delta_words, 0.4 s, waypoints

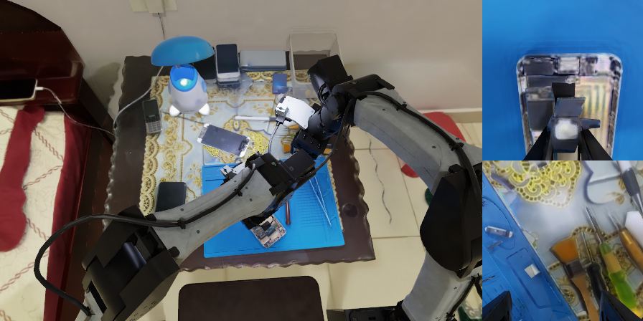R 140 654 345, -29 95 13, 45 1 89, 60. L 29 705 189, -10 99 9, 80 3 60, 19. Camera 731, 0 91 41, 100 0 0

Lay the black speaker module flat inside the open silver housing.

R right 0 tipaway 0 open 1 L right 13 up 9 away 4 tipaway 2 ccw 1 tipright 1 close 5
